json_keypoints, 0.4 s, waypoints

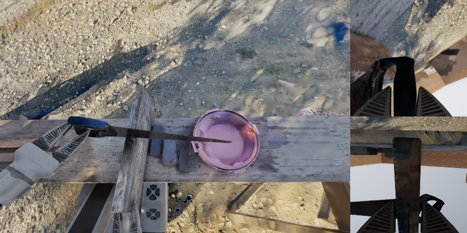R 273 -186 111, 99 6 13, -6 100 1, 47. L 507 -50 279, 85 -36 -39, 51 74 44, 45. Camera 329 -384 746, 42 4 -90, 1 -100 -4
{"right": {"points": [154.4, -193.4, 95.3, 275.2, -219.2, 110.9, 271.0, -152.7, 111.4]}, "left": {"points": [404.9, -6.7, 325.2, 523.5, -25.9, 293.1, 490.2, -73.9, 264.5]}}

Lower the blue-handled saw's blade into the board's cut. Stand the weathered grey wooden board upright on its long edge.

{"right": {"points": [156.4, -194.8, 95.9, 276.3, -209.1, 111.9, 273.9, -167.1, 112.3]}, "left": {"points": [405.5, -5.6, 316.3, 518.5, -33.0, 279.8, 497.3, -63.8, 261.3]}}
